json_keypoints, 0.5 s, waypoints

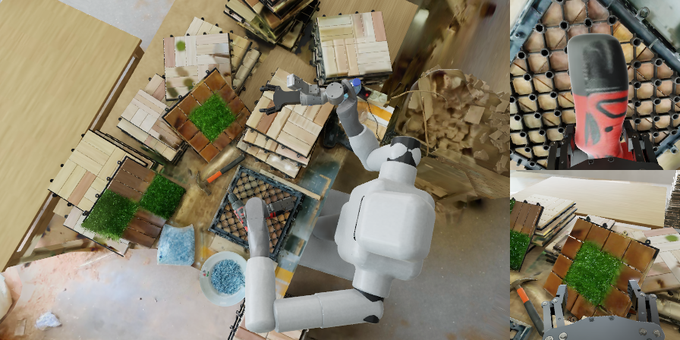R 469 -332 311, 93 25 -26, 26 -97 0, 72. L 357 50 92, -8 -4 -100, -58 81 1, 56. Camera 364 106 1470, 5 -16 -99, -96 -29 0
{"right": {"points": [357.3, -362.4, 342.7, 457.2, -287.6, 311.4, 481.3, -376.8, 311.6]}, "left": {"points": [365.9, 54.9, 211.3, 334.6, 80.8, 92.2, 378.8, 18.9, 91.4]}}

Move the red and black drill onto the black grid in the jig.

{"left": {"points": [363.5, 62.0, 195.6, 344.3, 71.4, 76.2, 364.1, 42.7, 75.9]}}
